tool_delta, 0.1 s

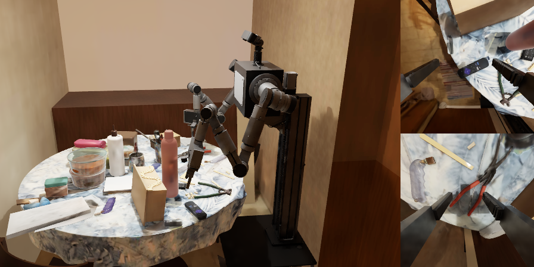R -21 781 2051, 0 100 -1, -88 0 48, 53. L -55 715 1371, -26 96 -5, -8 3 100, 92. Camera 892, 0 34 94, 100 0 0

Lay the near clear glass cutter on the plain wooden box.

R508439513500501511501 L499498501500500500500
